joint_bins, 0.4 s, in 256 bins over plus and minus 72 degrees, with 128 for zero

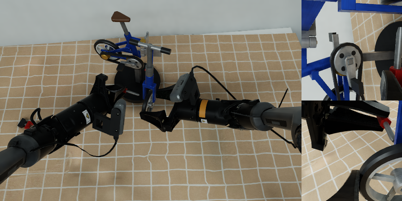R joints 17 113 -49 -61 -53 44, 368 -21 106, 41 85 -32, 83 -49 -25, 79. L joints -19 101 -49 47 -29 48, 403 55 130, 64 -63 -44, -42 19 -89, 13. Camera 12 26 776, 48 -6 -88, -13 -99 0

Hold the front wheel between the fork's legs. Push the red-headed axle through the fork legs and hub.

128 128 128 128 128 128 99 128 128 128 128 128 128 0
